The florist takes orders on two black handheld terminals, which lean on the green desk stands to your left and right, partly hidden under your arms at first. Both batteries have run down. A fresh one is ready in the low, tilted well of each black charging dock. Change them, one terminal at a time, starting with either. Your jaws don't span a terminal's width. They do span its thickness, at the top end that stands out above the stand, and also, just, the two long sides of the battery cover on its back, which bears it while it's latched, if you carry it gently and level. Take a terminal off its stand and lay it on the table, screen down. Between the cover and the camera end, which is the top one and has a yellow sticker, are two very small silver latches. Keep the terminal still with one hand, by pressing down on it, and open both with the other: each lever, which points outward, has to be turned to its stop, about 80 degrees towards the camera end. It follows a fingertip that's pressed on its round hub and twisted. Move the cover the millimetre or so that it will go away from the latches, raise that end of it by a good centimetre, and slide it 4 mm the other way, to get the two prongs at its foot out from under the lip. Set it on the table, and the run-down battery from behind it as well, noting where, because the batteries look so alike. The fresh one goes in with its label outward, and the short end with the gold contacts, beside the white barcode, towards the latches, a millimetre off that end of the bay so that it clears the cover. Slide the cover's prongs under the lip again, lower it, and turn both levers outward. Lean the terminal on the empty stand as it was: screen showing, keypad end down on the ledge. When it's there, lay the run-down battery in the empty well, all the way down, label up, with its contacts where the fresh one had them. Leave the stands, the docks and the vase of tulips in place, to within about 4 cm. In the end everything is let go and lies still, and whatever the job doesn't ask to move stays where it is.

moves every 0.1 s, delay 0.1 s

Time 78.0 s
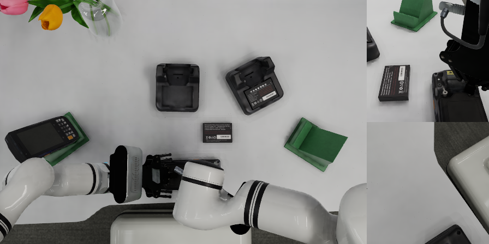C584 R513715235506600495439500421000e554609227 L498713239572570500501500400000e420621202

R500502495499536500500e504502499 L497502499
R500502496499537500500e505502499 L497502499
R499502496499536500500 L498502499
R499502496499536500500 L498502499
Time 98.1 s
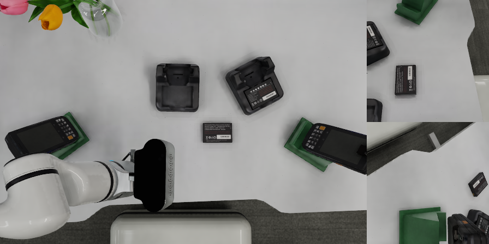C584 R588678252450581531432441544032e623572190 L494685241542591501500501400060e413591223

R499509502
R500506501
R500503500
hold
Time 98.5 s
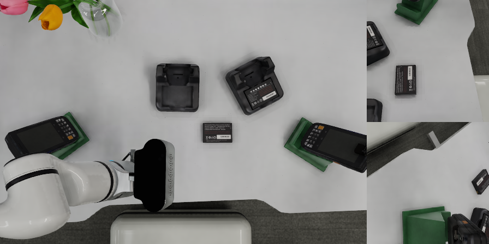C584 R587681252450581531433441545032e623575190 L494685241542591501500501400060e413591223

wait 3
R500502501
R500503501
R499505501
R499506501
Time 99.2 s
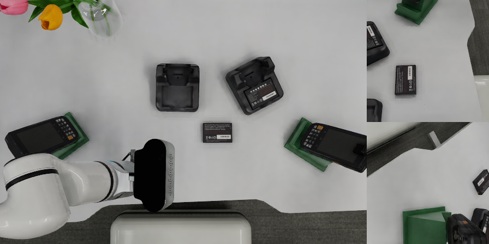C584 R587682252450581531433441544032e623576191 L494685241542591501500501400060e413591223

R498506502
R499504502
R499504501
R499505501
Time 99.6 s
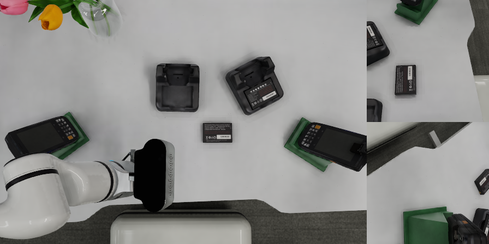C584 R587684253450581531433441544032e622577191 L494685241542591501500501400060e413591223

R499506501
R498505501
R498505501
R498504501
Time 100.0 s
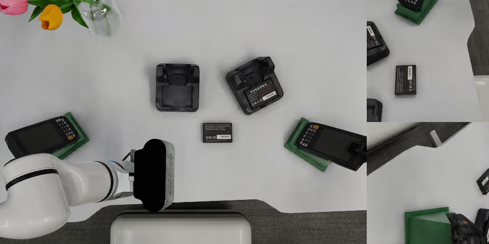C584 R586686253450581531433441544032e622579192 L494685241542591501500501400060e413591223

R499503501
R499503501
R498503502
R498502501
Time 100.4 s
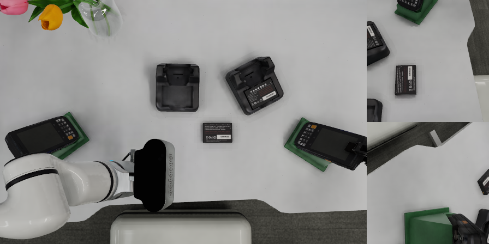C584 R586687253450581531433441544032e622580192 L494685241542591501500501400060e413591223

R500500500
R500500500
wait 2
R500500500500500500522
R500500500500500500522
R500500500500500500519
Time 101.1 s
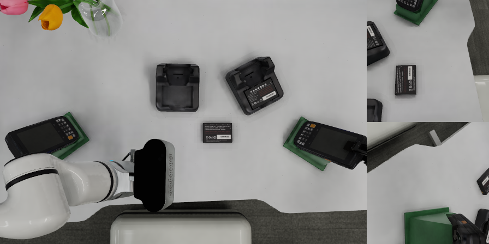C584 R585687254450581532433441544042e622580192 L494685241542591501500501400060e413591223

R500500500500500500505
hold
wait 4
R502498499
R503496498
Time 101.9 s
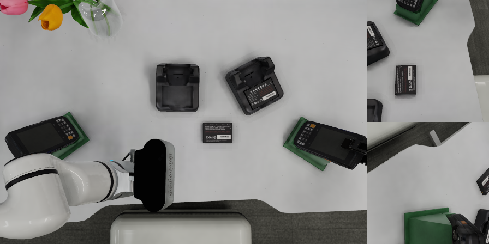C584 R585687254450581532433441544053e622580192 L494685241542591501500501400060e413591223

R506492496
R508489494
R511484492
R513481491
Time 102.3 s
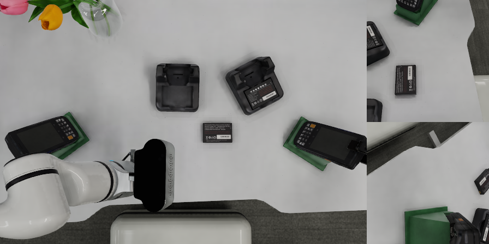C584 R587683253450580532433440544053e623577191 L494685241542591501500501400060e413591223

R505477493503493496500
R495475496505486493500
R474478504510474489500
R458482512514464484500
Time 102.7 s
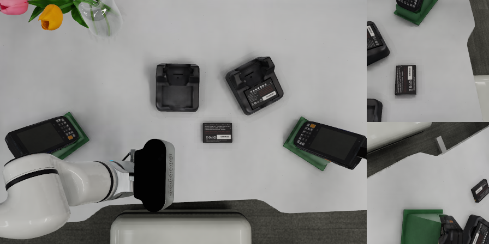C584 R586674250450582528423443529054e623568190 L494685241542591501500501400060e413591223

R449488514514461485500
R451493517515461486500e491498530
R450503516514461488500e489510534
R447511514513460489500
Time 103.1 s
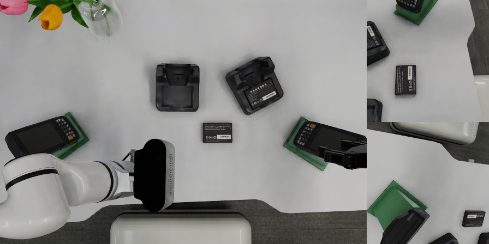C584 R567670255455587519413461471054e619564201 L494685241542591501500501400060e413591223

R444522514512458490500
R440528516513457491500
R442537512511459493500
R444541510509460494500e457548537
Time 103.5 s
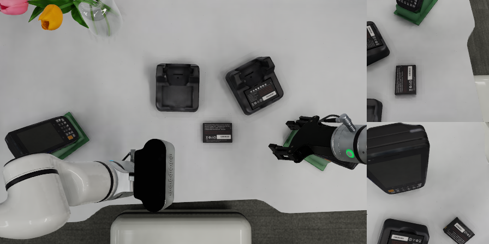C584 R546680261459591511443484420054e608574219 L494685241542591501500501400060e413591223

R450544507507465495500e454550528
R453544504506468496500
R463541501504476497500
R469536501502482499500
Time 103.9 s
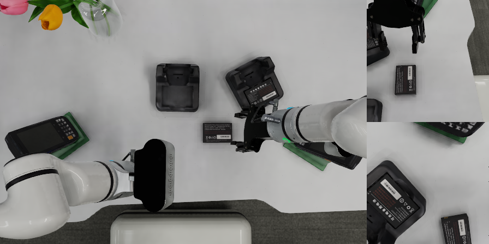C584 R526700265464593502492499400054e588592229 L494685241542591501500501400060e413591223

R482526498501490499500
R489517496
R496509498
R499503499
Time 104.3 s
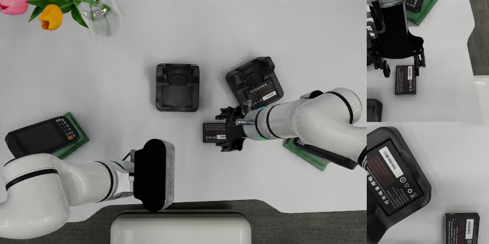C584 R521707265464593500501500400054e579600230 L494685241542591501500501400060e413591223

hold
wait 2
R500504499
R500508499
R499512499
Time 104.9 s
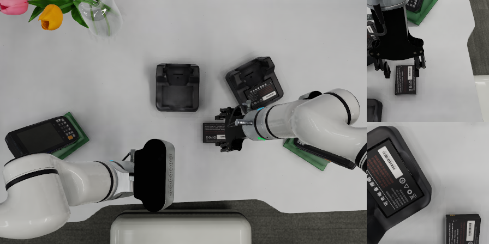C584 R522709265465594500501501400054e578601230 L494685241542591501500501400060e413591223

R499514499
R498515498
R497514498
R496511498
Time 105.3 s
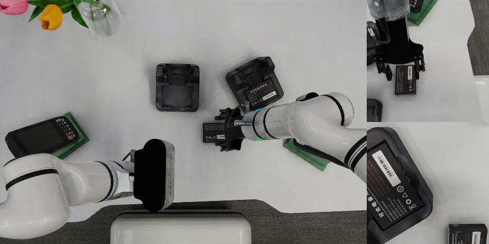C584 R522714265465594500501501400054e575604229 L494685241542591501500501400060e413591223

R496509497
R496507497
R496506498
R497504499
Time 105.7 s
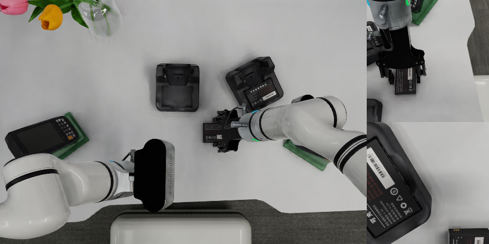C584 R521717265465594500501501400054e572607228 L494685241542591501500501400060e413591223

R498501499
R498500499499500501460
R499500500499500501460
R499500499500500500460
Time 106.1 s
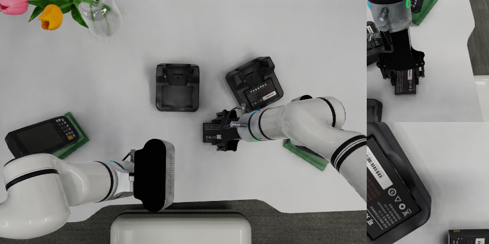C584 R521718265464593500501500400046e571608228 L494685241542591501500501400060e413591223

R499500499500500500460
R500500500500500500460
hold
hold
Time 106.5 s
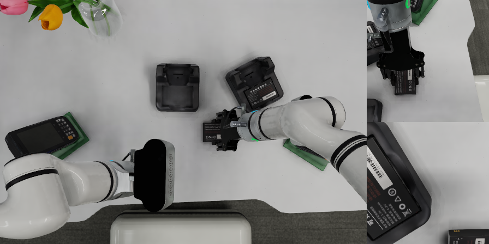C584 R520718265464593500500500400046e570608228 L494685241542591501500501400060e413591223

hold
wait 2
R500497500
R500494500
R501485502
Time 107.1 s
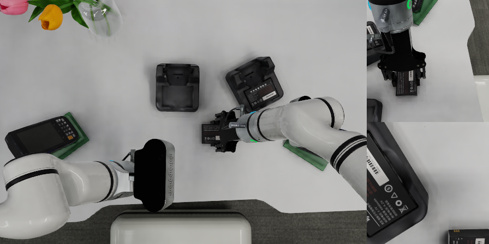C584 R520717264464593499501499400046e571607228 L494685241542591501500501400060e413591223

R502477504
R495473512504500499490
R489473519507501498490
R476477527510500498490
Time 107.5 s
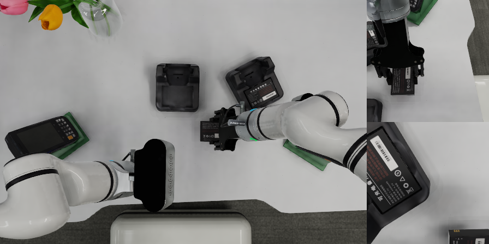C584 R518709266465593502499502400046e575601231 L494685241542591501500501400060e413591223

R470483533512500497490
R466486532512500497490
R465487528511499497490
R475491521508499498490e479503502
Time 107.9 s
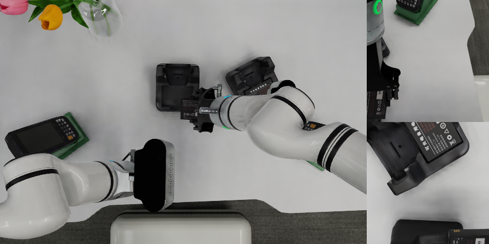C584 R504701279469593519497519402046e567596235 L494685241542591501500501400060e413591223

R482494513506499499490e487506499
R495501504
R498500501
hold
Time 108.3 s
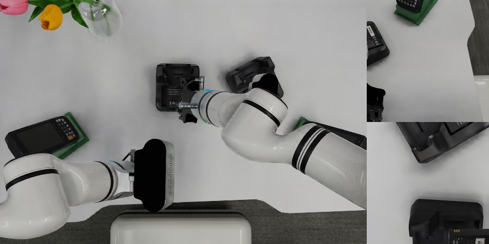C584 R500700282470592524498524403046e562596235 L494685241542591501500501400060e413591223

hold
R498502501503500501490
R496505501505499502490
R495509500507498503490
R494512501509498504490
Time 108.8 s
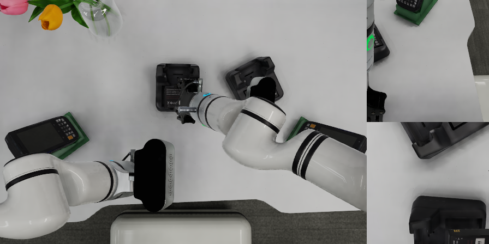C584 R498702283467590530497531405046e563598234 L494685241542591501500501400060e413591223

R494511499505498502490e504519490
R497509499e501517491
R501508499
R502506499
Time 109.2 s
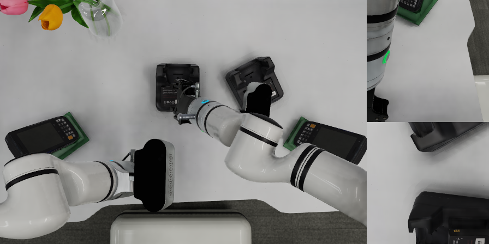C584 R497706283465588533499535406046e564603232 L494685241542591501500501400060e413591223

R500502500
hold
hold
hold
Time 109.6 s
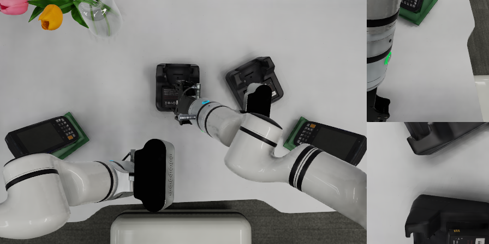C584 R497706283465588533498535406046e563603231 L494685241542591501500501400060e413591223

R500501500
hold
R500502500
R499503501501499501490
R500503500
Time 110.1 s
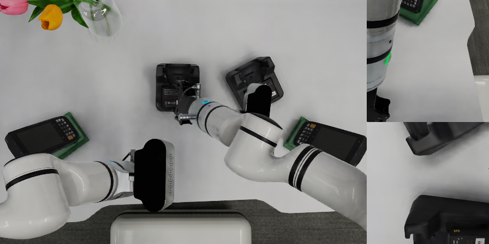C584 R497706283464587533498535406046e563604231 L494685241542591501500501400060e413591223

R501503500
R501504500
R500504499
R500504499
